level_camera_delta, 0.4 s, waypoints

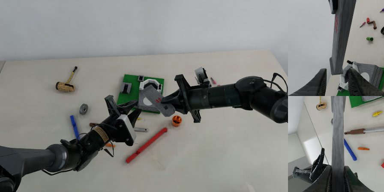R 69 489 310, -82 53 21, 44 83 -35, 16. L -27 523 313, 65 16 74, 32 83 -46, 29. Camera 714, 0 83 56, 100 0 0

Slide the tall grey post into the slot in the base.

R508498502492509505484 L518506518499498500499
